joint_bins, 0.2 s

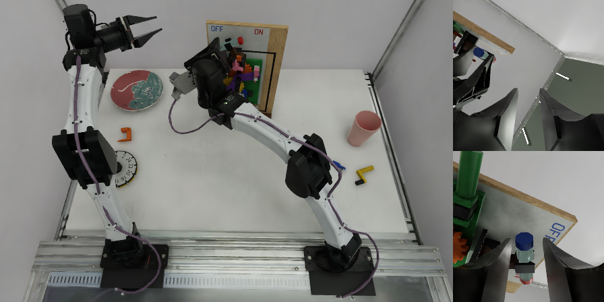R joints 47 132 126 -1 43 -111, 517 57 354, 99 8 -9, 5 43 90, 42. L joints 9 117 122 -19 60 -112, 524 228 427, 61 -78 -13, 50 25 83, 28. Camera -169 18 962, 49 2 -87, 1 -100 -1

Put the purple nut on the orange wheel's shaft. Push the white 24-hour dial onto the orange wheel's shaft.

128 128 129 127 128 128 118 128 128 128 128 128 128 82
